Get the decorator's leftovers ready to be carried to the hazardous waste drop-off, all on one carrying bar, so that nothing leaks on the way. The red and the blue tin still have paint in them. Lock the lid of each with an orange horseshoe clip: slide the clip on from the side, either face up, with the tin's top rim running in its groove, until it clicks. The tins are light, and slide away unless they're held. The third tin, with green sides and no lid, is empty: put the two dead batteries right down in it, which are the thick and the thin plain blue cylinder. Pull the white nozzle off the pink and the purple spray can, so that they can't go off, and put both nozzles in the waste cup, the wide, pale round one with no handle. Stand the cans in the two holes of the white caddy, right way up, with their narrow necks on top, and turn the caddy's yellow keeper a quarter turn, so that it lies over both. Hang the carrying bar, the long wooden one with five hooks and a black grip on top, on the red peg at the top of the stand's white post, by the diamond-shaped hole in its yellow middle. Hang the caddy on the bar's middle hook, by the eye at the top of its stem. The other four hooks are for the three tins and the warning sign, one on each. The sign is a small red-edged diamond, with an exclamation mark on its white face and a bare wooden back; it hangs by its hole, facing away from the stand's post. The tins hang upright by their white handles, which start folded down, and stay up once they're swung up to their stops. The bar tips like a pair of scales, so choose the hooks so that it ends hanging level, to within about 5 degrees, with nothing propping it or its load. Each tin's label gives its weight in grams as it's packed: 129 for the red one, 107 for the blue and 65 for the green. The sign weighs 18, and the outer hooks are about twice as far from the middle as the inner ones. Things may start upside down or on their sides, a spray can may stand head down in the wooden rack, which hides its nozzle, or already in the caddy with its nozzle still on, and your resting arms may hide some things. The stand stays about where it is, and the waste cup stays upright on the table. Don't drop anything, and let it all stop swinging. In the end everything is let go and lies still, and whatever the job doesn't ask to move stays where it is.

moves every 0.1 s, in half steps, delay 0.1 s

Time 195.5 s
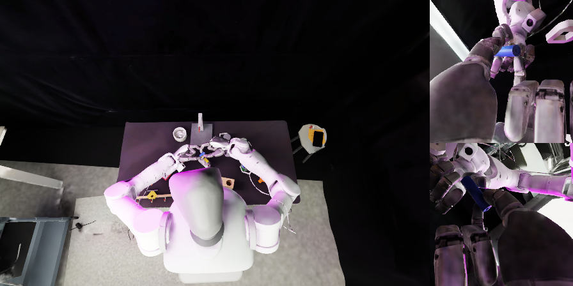C568 R488763339423546456558523422012e593744285 L485769340594485471532520593027e393739274

hold
L477504508
L452508515
L449510516
L457508512
L477504508
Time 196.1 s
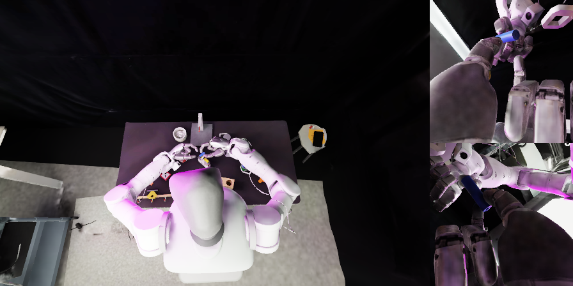C568 R488763339423546456558523422012e593744285 L475770343594485470532520593027e392741271

L495502503
hold
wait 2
R530510498500508494492 L482496490507498512500
R557520496497518489492 L466494481512498524500
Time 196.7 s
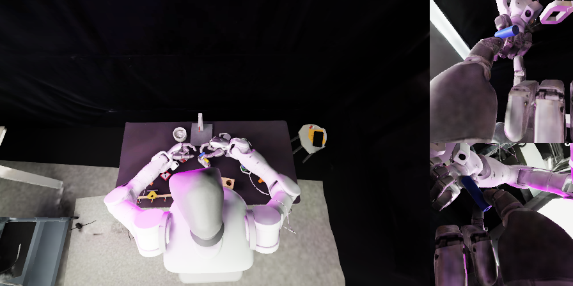C568 R490763339423548458556522420012e596743282 L474770342595488470532519593027e390740268

R588532493494528484492 L445494475518496539500
R607536490493532481492 L434492468521496548500
R617540491494534479492 L425488465522494552500e447428434
R616540489494536479492 L425488465524494553500e455426428
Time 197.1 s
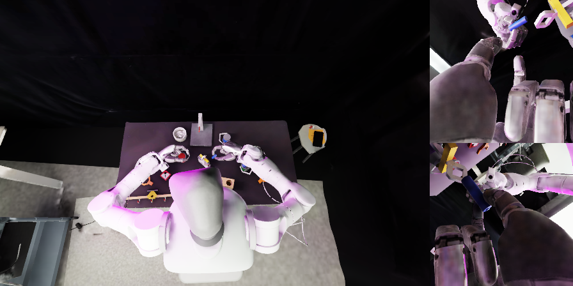C568 R511770337421556474539512409012e610735270 L461768336593524474523514596027e381727258

R616542489492536479492 L424490463524494553500
R616540489492536479492e548416450 L425490463524494553500
R618540489494536479492e540412458 L431490467522496551500
R618540489494536479492 L436490470522496546500
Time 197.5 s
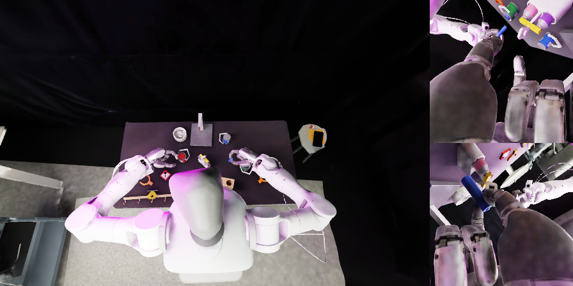C568 R536779335426567492513503401012e620720258 L446766327577562484517505598027e374712245

R610538489493534481492 L451492477515496534500
R605536490493532481492 L465494483510498524500
R579528492494524486492 L483496493507500512500
R556520494495516490492 L494498500
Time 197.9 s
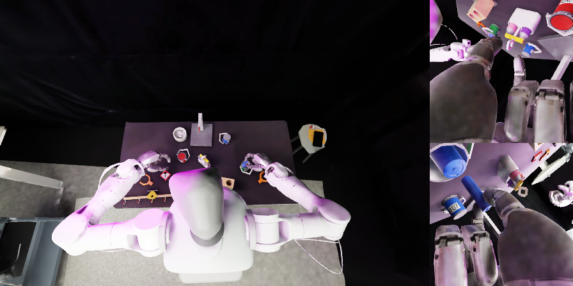C568 R557786333435576504491498400012e624708252 L438765324564576491515500599027e373703237

R528510498497508495492
R509502498
hold
hold
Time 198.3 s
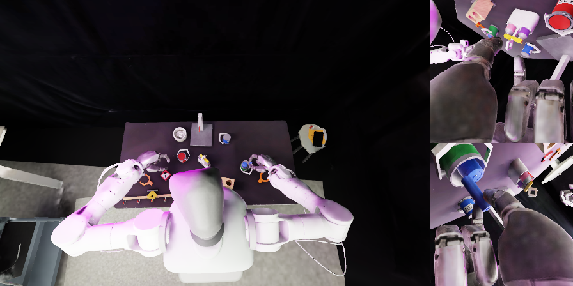C568 R561787333437577506487497401012e624705252 L438765324564576491515499599027e373703237

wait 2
R491508503499500477492
R484516506497500453492
R490512505498500470492
R497512503500500494492
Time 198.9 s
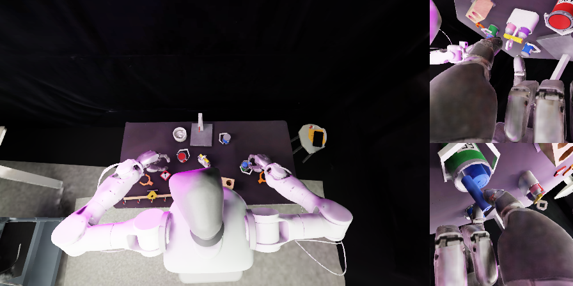C568 R559789334453588505486498401012e624707252 L438765324564576491515499599027e373703237

R496512501
R491508502
R498510501501500511492
R506514500503500520492
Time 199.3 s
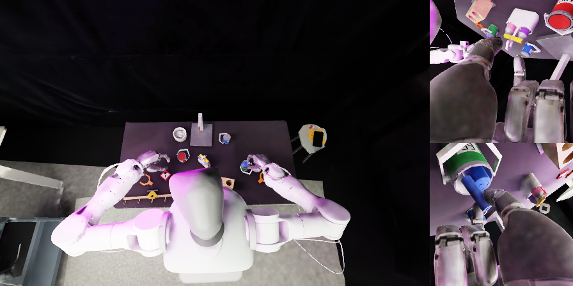C568 R558792334451587505486498401012e624709253 L438765324564576491515499599027e373703237

R509518498503500520492
R507520498501500519492
R505524497501500517492
R504526499502500513492
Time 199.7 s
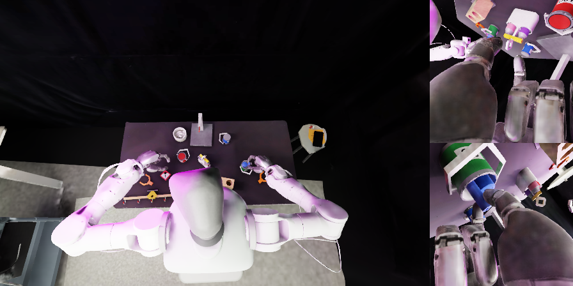C568 R560796334439579506487498401012e623712253 L438765324564576491515499599027e373703237

R502516499500500506492
R500504500
hold
hold
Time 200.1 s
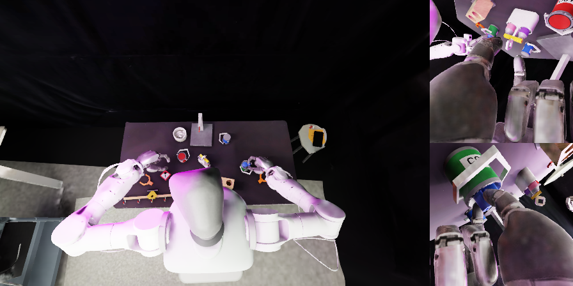C568 R560798333437577506487497401012e623714253 L438765324564576491515499599027e373703237

R500500500500500500514
R500500500500500500514
R500500500500500500511
hold
hold
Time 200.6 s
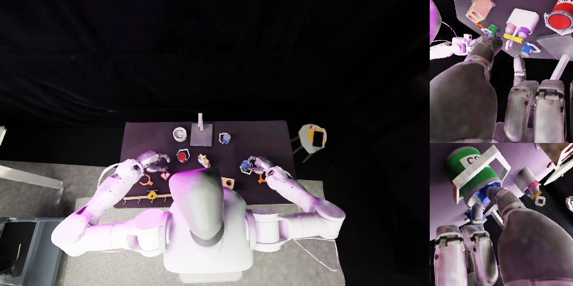C568 R560798333437577506487497401020e623713253 L438765324564576491515499599027e373703237

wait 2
R504478499
R508456500
R510456501
R508462500
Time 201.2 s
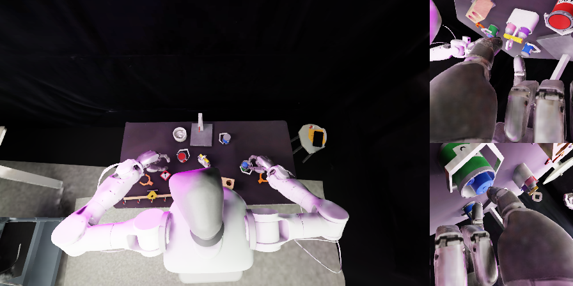C568 R561791334437577507487497401020e624709252 L438765324564576491515499599027e373703237

R504478499
R501494498
hold
hold
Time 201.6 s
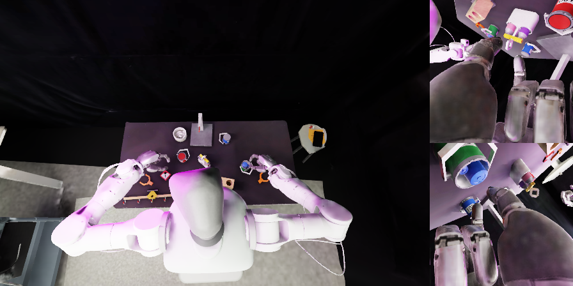C568 R561788333437577506487497401020e624706252 L438765324564576491515499599027e373703237

hold
L502490513507502511540
L502480528514504523540
L513500548517512534524
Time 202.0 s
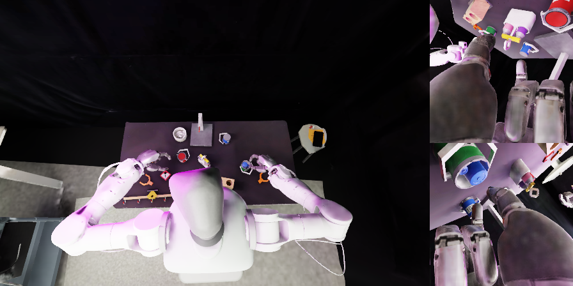C568 R561788333437577506487497401020e624706252 L438763327557582494516495599064e374706240

L523524563517520541507
L537550574512526543500
L544570578510530545500
L540580562505528531500
